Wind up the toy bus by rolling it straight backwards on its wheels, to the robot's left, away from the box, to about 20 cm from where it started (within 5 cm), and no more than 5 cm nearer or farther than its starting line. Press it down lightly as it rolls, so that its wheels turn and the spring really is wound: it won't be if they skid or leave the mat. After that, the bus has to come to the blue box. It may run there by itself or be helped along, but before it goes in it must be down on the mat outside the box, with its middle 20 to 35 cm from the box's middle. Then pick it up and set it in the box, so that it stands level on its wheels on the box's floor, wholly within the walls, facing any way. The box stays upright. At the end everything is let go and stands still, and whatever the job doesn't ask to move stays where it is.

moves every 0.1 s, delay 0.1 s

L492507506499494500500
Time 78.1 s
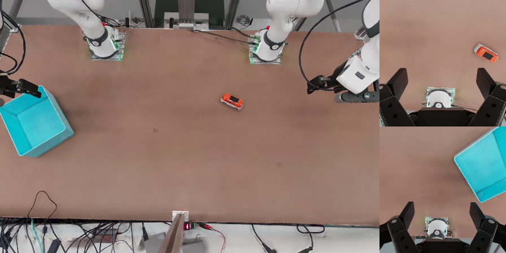C572 R358662329501599511400501498088e364597440 L620659334504599513400504498088e626595444

L484513512498489500500
L474521519498485500500
L467525526497485500500
L468522528497487501500
L468521531496488501500
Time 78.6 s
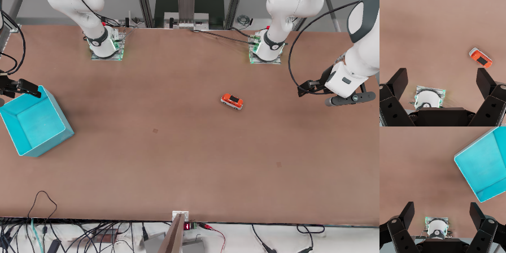C572 R358662329501599511400501498088e364597440 L612667337504599514402507483088e625594446

L469521532496488501500
L469523534496487501500
L475518529496490502500
L475520528496490502500
L475522528496489502500
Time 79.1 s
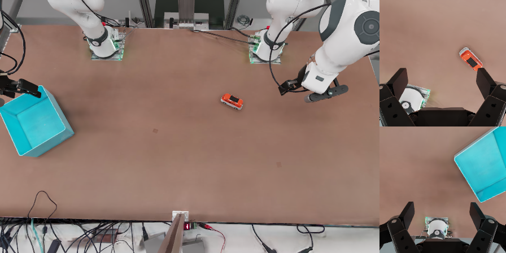C572 R358662329501599511400501498088e364597440 L603675344504599512405507471088e624593452

L472525530496488502500
L477519526496490502500
L476521526496490501500
L476522526496489501500
L472526528496488502500
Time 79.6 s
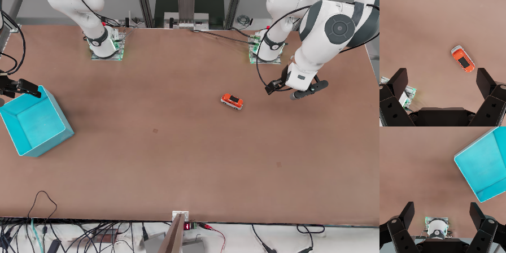C572 R358662329501599511400501498088e364597440 L593685351503599510409507458088e624593457

L478520524497491502500
L479521525497490502500
L479523524496489502500
L476527525496488501500
L480521523496491501500
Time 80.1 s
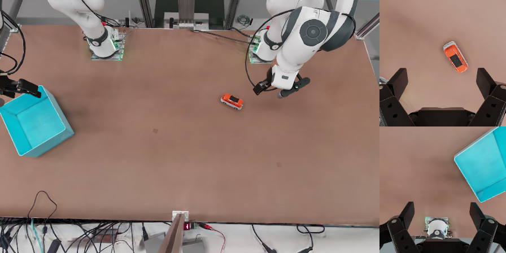C572 R358662329501599511400501498088e364597440 L584696358502600509415506447088e623593459

L480523523497490501500
L480525522496489502500
L479529522496488502500
L483523519497490502500
L484526519497490501500
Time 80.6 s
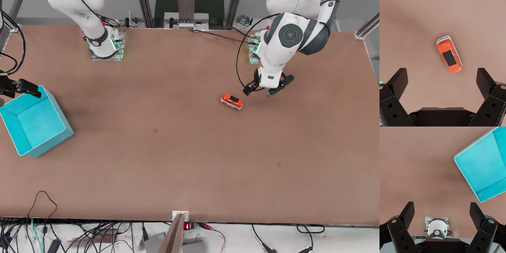C572 R358662329501599511400501498088e364597440 L576708364501600506422505437088e621593460

L483529517497489501500
L480536517497488501500
L483530514498490502500
L483534512499490502500
L484538510499489502500
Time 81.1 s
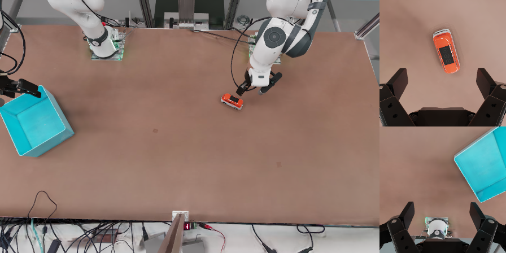C572 R358662329501599511400501498088e364597440 L572718369502600504429504429088e620593459

L483543510498488502500
L486536509499491501500
L489535508499490501500
L492532505499490500500
L494530503498490500500
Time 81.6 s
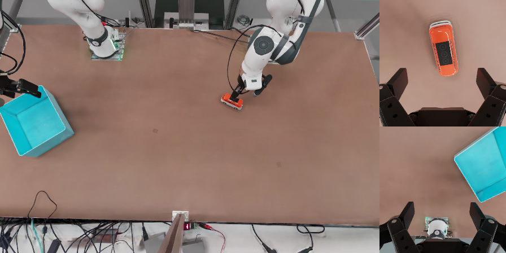C572 R358662329501599511400501498088e364597440 L567732372499600503440502420088e617594451

L495528503498492499500
L497520502498495499500
L498516501498496499500
L499513499497497499500
L500512499497498499500
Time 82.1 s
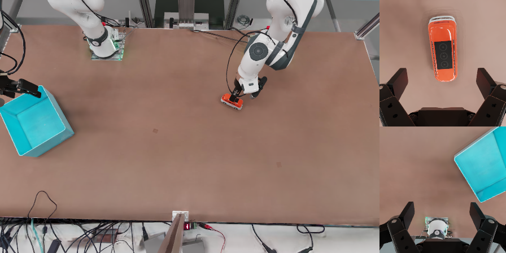C572 R358662329501599511400501498088e364597440 L565740373499600503447502415088e615595445

L500512500497498499500
L500512501498498499500
L500512501
L500512500498498499500
L500509500
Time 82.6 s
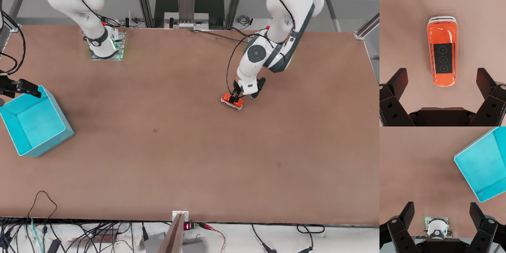C572 R358662329501599511400501498088e364597440 L565744373499600502450501413088e614596442

L501506500
L501503500
L501502499
hold
hold
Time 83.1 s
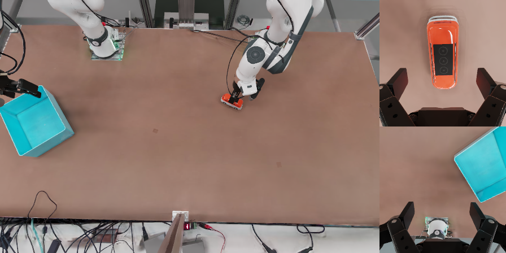C572 R358662329501599511400501498088e364597440 L565745373499600502451501413088e614597440

hold
hold
hold
hold
hold
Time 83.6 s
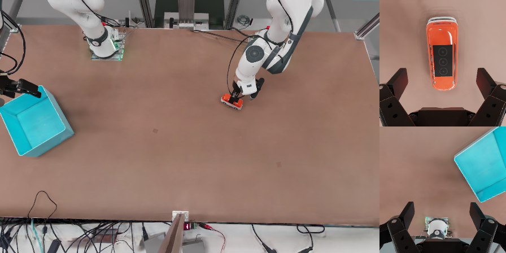C572 R358662329501599511400501498088e364597440 L565746373500600500451500413088e614597440

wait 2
L501509500
L501518500
L501521501
L500523501
L499521500
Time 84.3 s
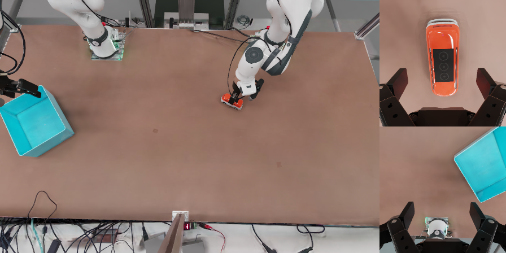C572 R358662329501599511400501498088e364597440 L566750373500600500450500413088e613598437

L499517500
L498514499
L498511498
L498507498
L498506497
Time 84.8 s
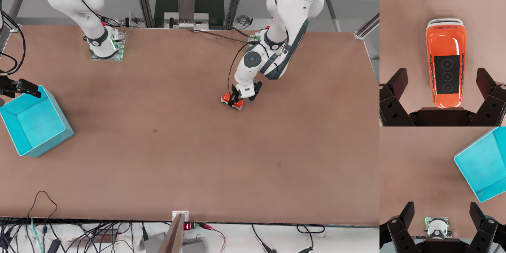C572 R358662329501599511400501498088e364597440 L566756374500600500450500413088e612600432

L498507497
L498508496
L498507497
L497505497
L497502496
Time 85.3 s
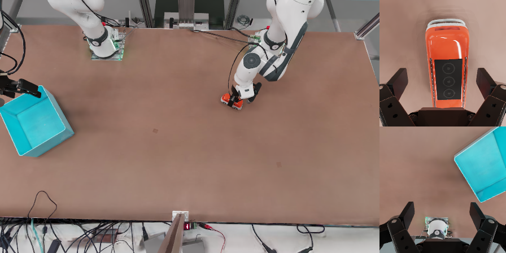C572 R358662329501599511400501498088e364597440 L566758374500600500450500413088e612601430

L497500496
L497499495
L497499495
L497500496
L498500497
hold
